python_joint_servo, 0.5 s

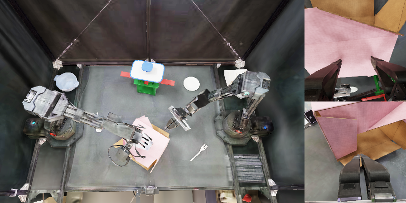R joints -21 9 56 112 56 -157, -25 -84 66, -52 76 -39, 82 57 1, 0. L joints -17 13 0 11 76 103, -90 45 152, 15 -10 -98, 56 83 0, 58. Camera -308 4 1033, 42 -2 -91, -2 -100 1
right.servo_j([-0.370, 0.162, 0.971, 1.958, 0.984, -2.740])
right.gripper.move(0.000)
left.servo_j([-0.300, 0.224, -0.004, 0.191, 1.320, 1.804])
left.gripper.move(0.058)

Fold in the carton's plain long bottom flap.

right.servo_j([-0.536, 0.290, 0.899, 1.822, 1.017, -2.760])
left.servo_j([-0.294, 0.231, 0.008, 0.191, 1.321, 1.797])
